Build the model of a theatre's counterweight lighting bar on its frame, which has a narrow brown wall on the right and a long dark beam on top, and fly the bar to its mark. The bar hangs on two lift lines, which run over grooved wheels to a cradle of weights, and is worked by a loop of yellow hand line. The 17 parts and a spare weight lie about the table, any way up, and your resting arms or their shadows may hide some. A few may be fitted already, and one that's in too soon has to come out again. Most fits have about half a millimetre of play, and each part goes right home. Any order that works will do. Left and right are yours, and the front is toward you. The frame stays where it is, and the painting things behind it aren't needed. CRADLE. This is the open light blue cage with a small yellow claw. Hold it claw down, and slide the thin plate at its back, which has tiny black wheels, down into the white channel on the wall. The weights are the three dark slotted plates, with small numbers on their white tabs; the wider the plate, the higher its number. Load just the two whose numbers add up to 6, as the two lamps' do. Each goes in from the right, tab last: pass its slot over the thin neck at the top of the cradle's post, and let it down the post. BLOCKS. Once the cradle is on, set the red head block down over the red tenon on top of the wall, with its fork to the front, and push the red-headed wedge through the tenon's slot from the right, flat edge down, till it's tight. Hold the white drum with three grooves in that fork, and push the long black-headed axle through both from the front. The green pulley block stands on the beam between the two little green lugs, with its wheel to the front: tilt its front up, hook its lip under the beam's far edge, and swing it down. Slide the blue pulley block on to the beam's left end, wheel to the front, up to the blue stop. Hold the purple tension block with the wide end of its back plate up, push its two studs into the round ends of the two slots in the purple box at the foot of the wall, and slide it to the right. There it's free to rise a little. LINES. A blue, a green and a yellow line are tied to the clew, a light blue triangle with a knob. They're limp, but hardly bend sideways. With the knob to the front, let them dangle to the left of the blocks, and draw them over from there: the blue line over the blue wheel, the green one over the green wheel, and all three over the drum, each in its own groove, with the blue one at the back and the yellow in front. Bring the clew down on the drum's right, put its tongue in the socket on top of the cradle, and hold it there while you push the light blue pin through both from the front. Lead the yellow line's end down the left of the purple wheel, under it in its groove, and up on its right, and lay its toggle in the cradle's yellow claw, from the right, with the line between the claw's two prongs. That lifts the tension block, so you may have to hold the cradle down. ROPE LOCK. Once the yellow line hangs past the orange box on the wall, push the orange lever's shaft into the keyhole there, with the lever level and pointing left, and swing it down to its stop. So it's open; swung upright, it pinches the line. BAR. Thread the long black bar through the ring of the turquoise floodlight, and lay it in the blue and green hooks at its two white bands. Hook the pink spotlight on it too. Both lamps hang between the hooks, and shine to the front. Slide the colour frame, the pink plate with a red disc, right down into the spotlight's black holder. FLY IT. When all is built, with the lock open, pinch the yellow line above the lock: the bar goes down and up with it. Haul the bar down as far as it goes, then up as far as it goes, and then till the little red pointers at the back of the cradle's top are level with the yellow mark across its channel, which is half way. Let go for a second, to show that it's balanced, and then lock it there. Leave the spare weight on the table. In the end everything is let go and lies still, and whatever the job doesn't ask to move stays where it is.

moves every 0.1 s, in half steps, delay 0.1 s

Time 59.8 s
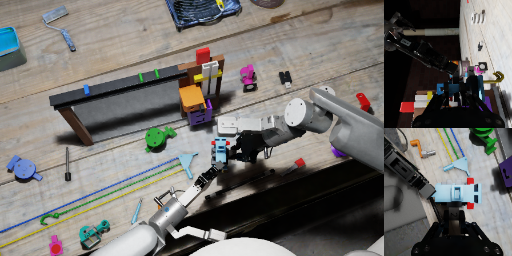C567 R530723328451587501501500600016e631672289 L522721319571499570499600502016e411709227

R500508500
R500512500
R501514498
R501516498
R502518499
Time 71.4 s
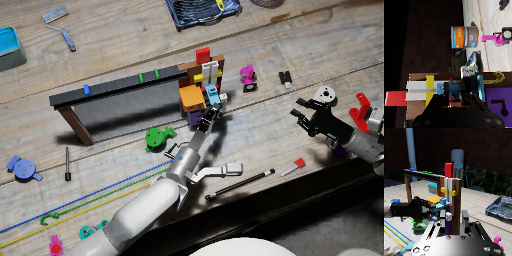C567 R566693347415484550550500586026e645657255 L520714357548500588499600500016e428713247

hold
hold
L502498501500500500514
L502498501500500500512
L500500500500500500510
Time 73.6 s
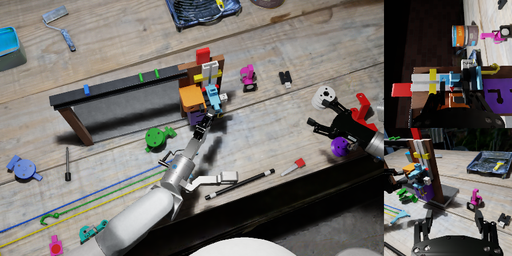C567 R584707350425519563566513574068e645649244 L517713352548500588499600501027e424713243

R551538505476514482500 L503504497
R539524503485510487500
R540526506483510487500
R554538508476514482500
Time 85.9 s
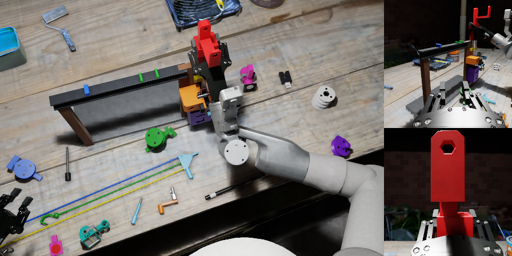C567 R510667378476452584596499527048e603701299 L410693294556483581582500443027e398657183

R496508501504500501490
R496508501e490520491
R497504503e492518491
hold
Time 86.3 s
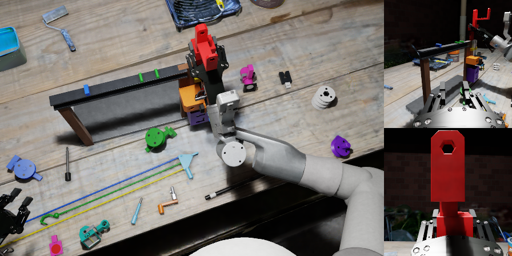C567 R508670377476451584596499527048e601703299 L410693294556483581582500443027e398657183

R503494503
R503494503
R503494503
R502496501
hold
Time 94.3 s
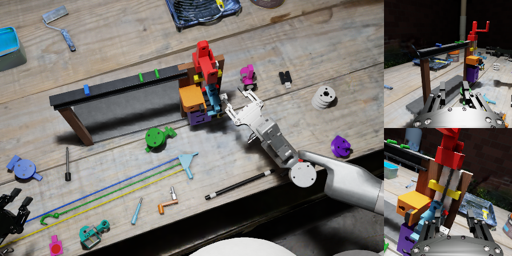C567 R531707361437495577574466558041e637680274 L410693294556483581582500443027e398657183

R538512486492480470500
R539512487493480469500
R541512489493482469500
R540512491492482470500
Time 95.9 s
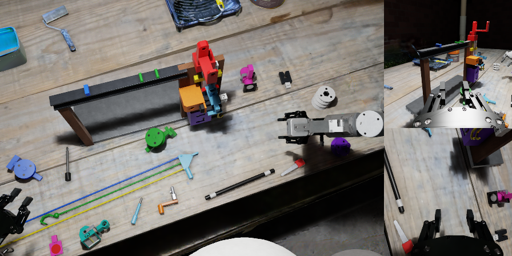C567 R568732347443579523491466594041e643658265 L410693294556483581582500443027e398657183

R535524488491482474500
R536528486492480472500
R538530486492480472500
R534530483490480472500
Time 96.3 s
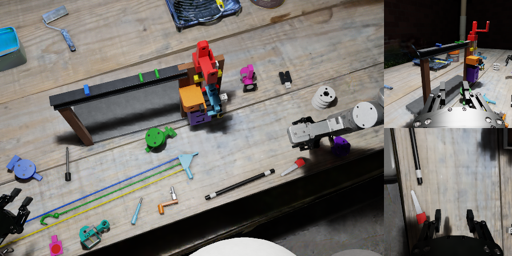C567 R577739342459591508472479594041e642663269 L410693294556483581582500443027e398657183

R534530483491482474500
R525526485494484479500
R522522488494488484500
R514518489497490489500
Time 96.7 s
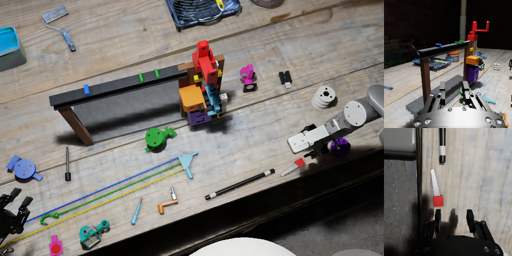C567 R585746338475597498460492591041e641669271 L410693294556483581582500443027e398657183

R511516491498492491500
R509512490498494493500
R504510493499494496500
R504508495501494496500
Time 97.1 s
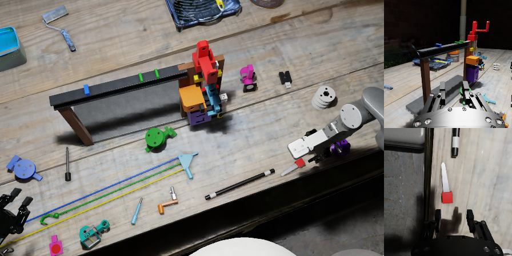C567 R588749336480598495457496590041e641670272 L410693294556483581582500443027e398657183

R504508495499494496500
R503508497500494494500
R503508497501496496500
R501504498501496498500
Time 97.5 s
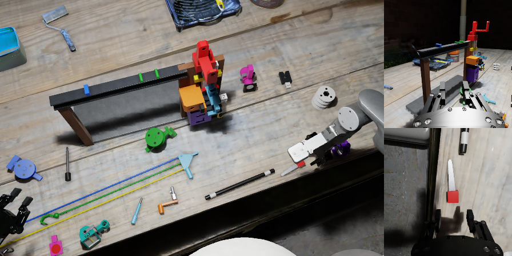C567 R589751334483598493455499589041e641670272 L410693294556483581582500443027e398657183

hold
R497498503
R496496505
R496496505
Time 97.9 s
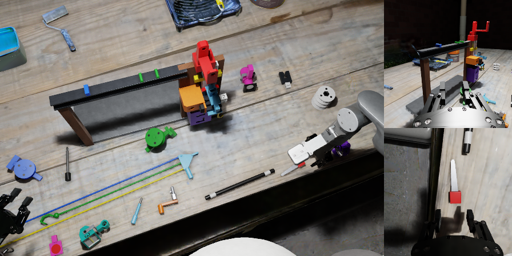C567 R590752333484598493454499589041e641670272 L410693294556483581582500443027e398657183

R497498503
hold
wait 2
R496492501495498511500
R494484500485496523500
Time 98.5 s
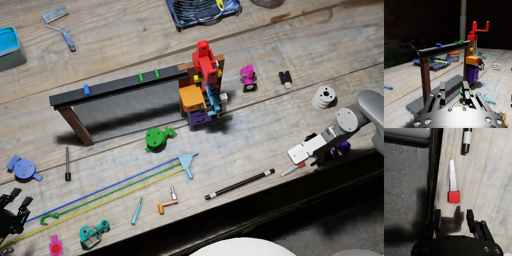C567 R588751333481598491452499588041e640671273 L410693294556483581582500443027e398657183

R501502504485498523500
R500520508489500522500
R498538501491502516500
R500544500495502509500
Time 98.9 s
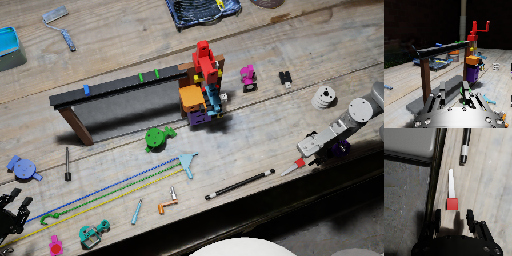C567 R588753334466592482451499587041e639673274 L410693294556483581582500443027e398657183

R497540495496500505500
R499526496
R499522496
R499522498
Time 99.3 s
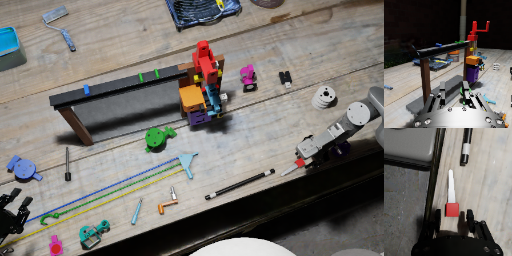C567 R587760334464591481451498587041e638676276 L410693294556483581582500443027e398657183

R497520495
R497518495
R499512496
R499512496e499492504
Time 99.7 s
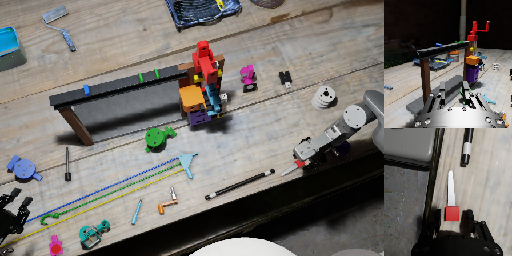C567 R586762333464591481451499587041e638677276 L410693294556483581582500443027e398657183

R499514498e498492506
R500510500
R501506502500502500460
R502504501500502500460
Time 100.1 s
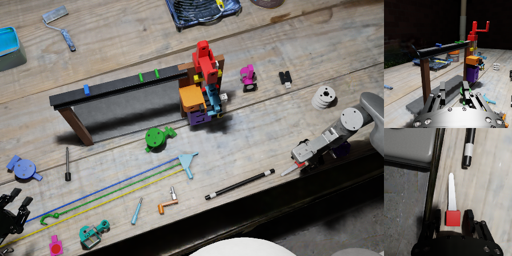C567 R585764333464591481451499587028e638676277 L410693294556483581582500443027e398657183

R502502501500502500472
R502502499500500500480
R503502497500500500480
R502502499500500500480
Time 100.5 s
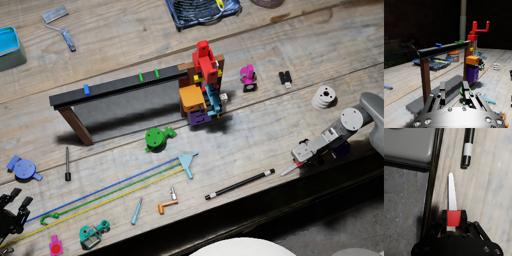C567 R585764333463591481451498587021e638676277 L410693294556483581582500443027e398657183

R502502499
R502502499
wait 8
R500474500
R499446504
R477424527517502507490
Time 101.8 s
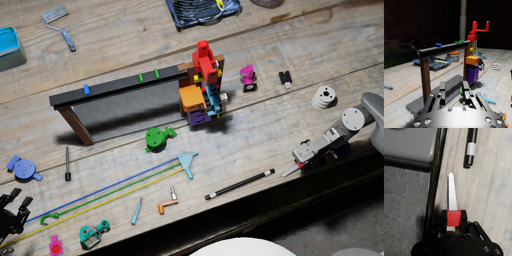C567 R585758333463591482452498588021e639673275 L410693294556483581582500443027e398657183

R462418543531502516490
R458420544535500517490
R457422546535500517490
R453420546534500519490
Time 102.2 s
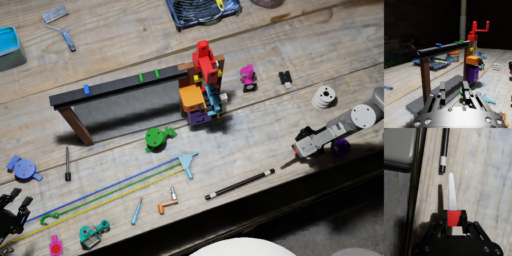C567 R578746341454589501454475585021e641667271 L410693294556483581582500443027e398657183

R453420546534502519490
R453420546537502517490
R453420544537500517490
R453420544535500517490
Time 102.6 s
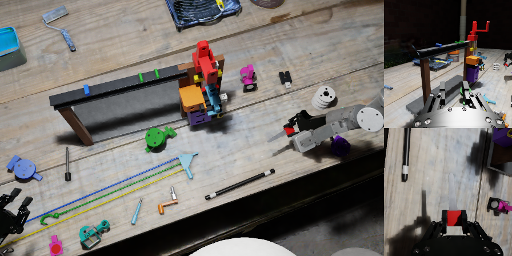C567 R568729352442578526462446575021e643661267 L410693294556483581582500443027e398657183

R453422544535500517490
R453420544537500517490
R454420543536500519490
R452422542534500519490
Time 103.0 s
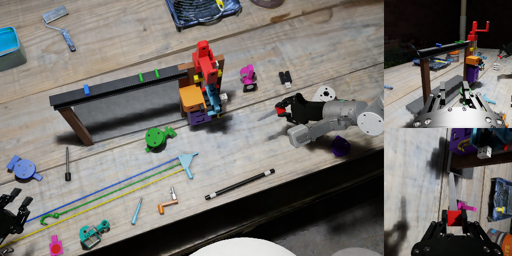C567 R561716360435563543470427561021e643660265 L410693294556483581582500443027e398657183

R452424542535502517490
R447422543536500519490
R448422541534500519490
R448424541534500519490
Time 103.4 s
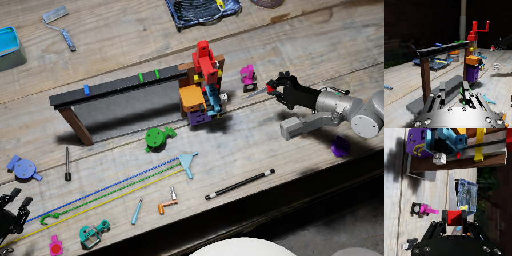C567 R552703370430543557480411542021e643662267 L410693294556483581582500443027e398657183

R448422541536500519490
R448426541534500519490
R452426542534500519490
R450432541534500519490
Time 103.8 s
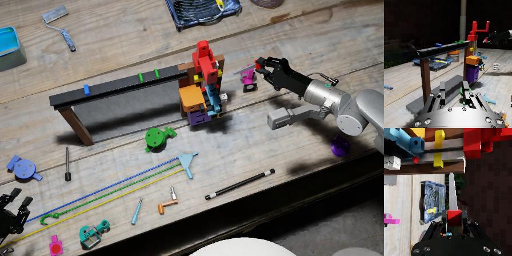C567 R543689379427519565492402518021e640669273 L410693294556483581582500443027e398657183

R451438539534502521490
R460458521521500515490
R471480506508500507490
R481484501505500504490
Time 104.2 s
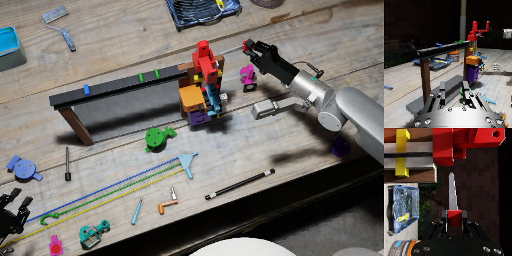C567 R536683384427502568500400503021e637676279 L410693294556483581582500443027e398657183

R480484498
R480484498505498504490e491520508
R480484498e491520508
R484492499
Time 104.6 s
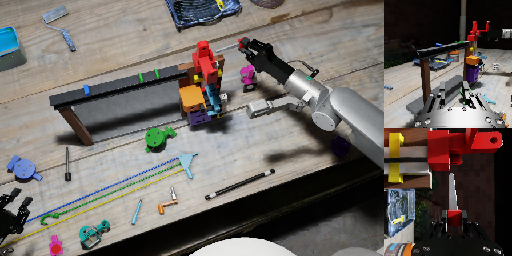C567 R533682384426500568501400501021e635678280 L410693294556483581582500443027e398657183

R490490499
R494488498
R496488499
R496488499
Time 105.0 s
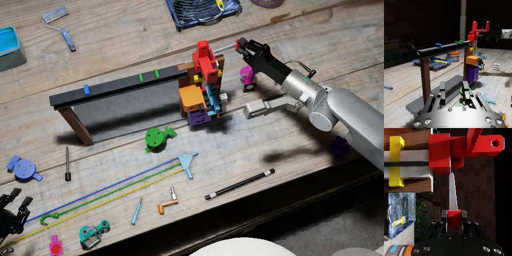C567 R532681384426500568501400501021e635679281 L410693294556483581582500443027e398657183

R496490499
R497494497
R499496498
hold
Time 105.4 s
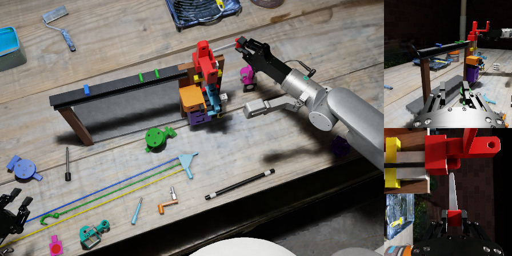C567 R532680384426499567502400501021e635679281 L410693294556483581582500443027e398657183

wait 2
R502500499501506498490
R505498497501512498490
R502502494501508498490
R499504496
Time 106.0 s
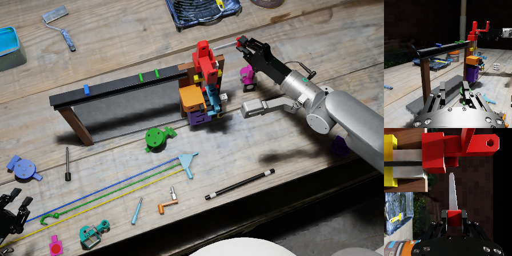C567 R532680384430499571501400500021e635678280 L410693294556483581582500443027e398657183

hold
hold
hold
R495504496
R487506494
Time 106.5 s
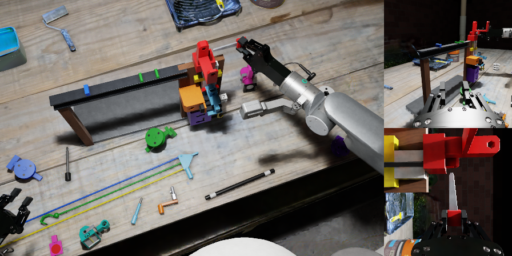C567 R532680384430499572501400500021e635679280 L410693294556483581582500443027e398657183

R485506493
R487504494
R492502498
R494502500
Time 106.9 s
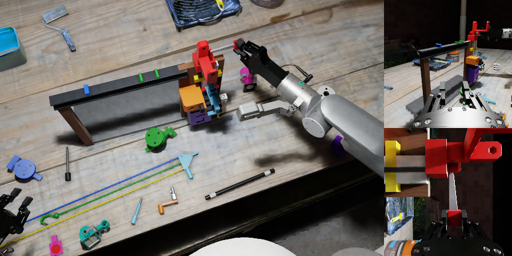C567 R531681383430499572501400500021e635679281 L410693294556483581582500443027e398657183

R495502503
R494500505
R498500501
R499500498
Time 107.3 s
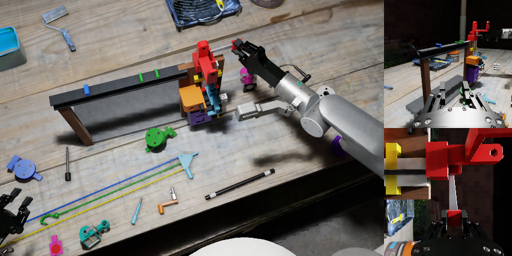C567 R530681383430500571501400500021e634680281 L410693294556483581582500443027e398657183

hold
R499500496
R499500498
R496500499
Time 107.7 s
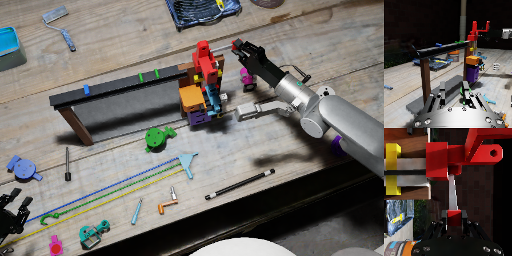C567 R530681383430500572501400500021e634680281 L410693294556483581582500443027e398657183

R490500497
R486502498
R490500497
hold
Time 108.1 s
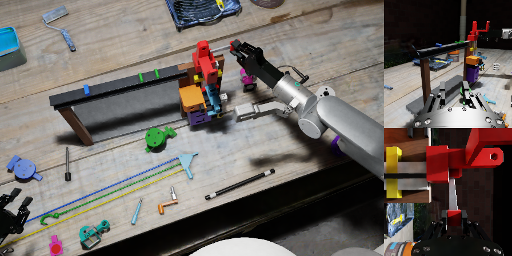C567 R528681382430499572501400500021e634680282 L410693294556483581582500443027e398657183

hold
hold
R489500497
R476500495
R469500491
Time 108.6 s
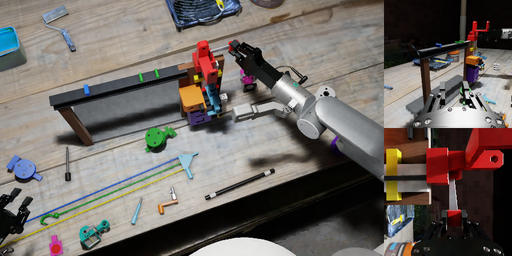C567 R526681382430500572501400500021e633681282 L410693294556483581582500443027e398657183

R471500491
R473500492
R477500493
R485500495
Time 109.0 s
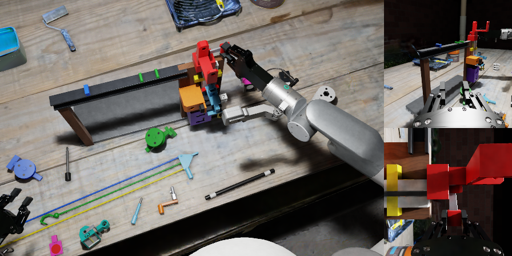C567 R521681380430499572501400500021e631683284 L410693294556483581582500443027e398657183

R489502497
R489502497
R487500496
R487502496
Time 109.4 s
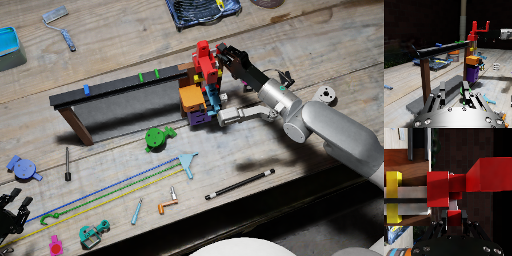C567 R520681380431499572501400500021e630684285 L410693294556483581582500443027e398657183

R489502497
R491500495
R497500497
R502500499
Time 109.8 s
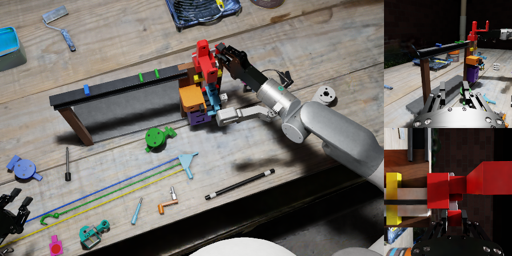C567 R519681380431500572501400500021e630685286 L410693294556483581582500443027e398657183

hold
hold
hold
hold
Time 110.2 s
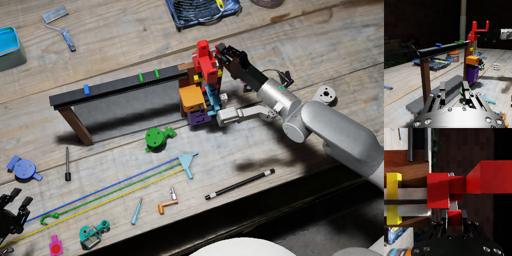C567 R519681380430500572501400500022e630685286 L410693294556483581582500443027e398657183

R501500498500500500514
R501500498500500500512
R500500500500500500510
hold
hold
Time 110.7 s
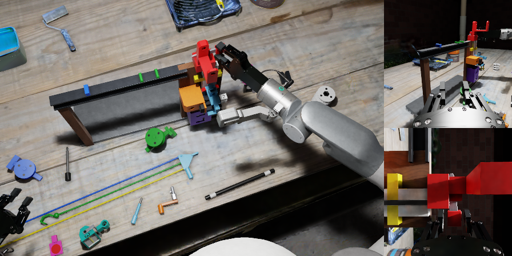C567 R519681380430500572501400500032e631684285 L410693294556483581582500443027e398657183

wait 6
R515500486
R527500473
R547518476491504503500
R560534487481508507500
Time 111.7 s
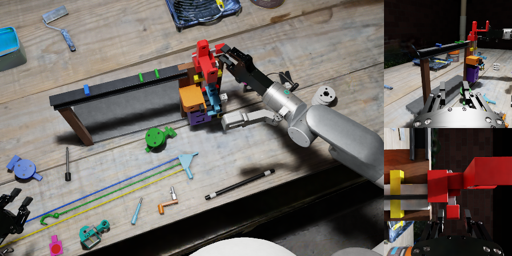C567 R524682376431500572503400503032e634681281 L410693294556483581582500443027e398657183

R545530495484508504500
R542530498484508506500
R551536498476510510500
R546532499482508505500
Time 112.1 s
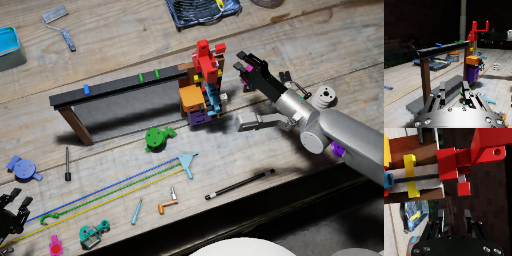C567 R535689376436507576510402518032e638675276 L410693294556483581582500443027e398657183

R544530499484506506500
R554538500476508510500
R548532502479508506500
R549534504482510505537
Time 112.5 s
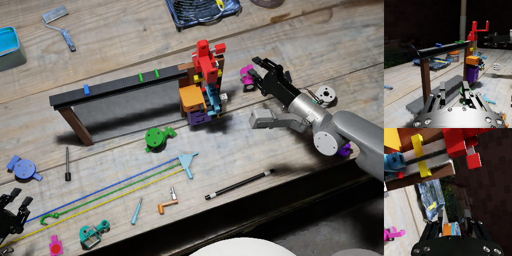C567 R544694376439514578517406530032e641668271 L410693294556483581582500443027e398657183

R556540502476510510537
R548534502481508507525
R549534502482510505507
R556540500474510509500
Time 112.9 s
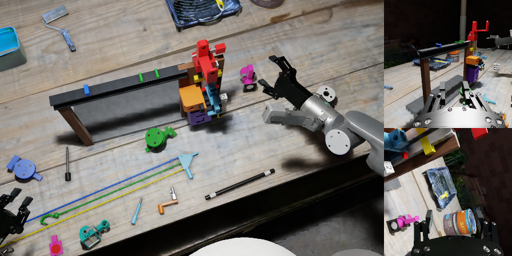C567 R553701377443522579526413542069e642663268 L410693294556483581582500443027e398657183

R548534502479508506500
R549534502482508505500
R556540500476510510500
R549534502479510506500
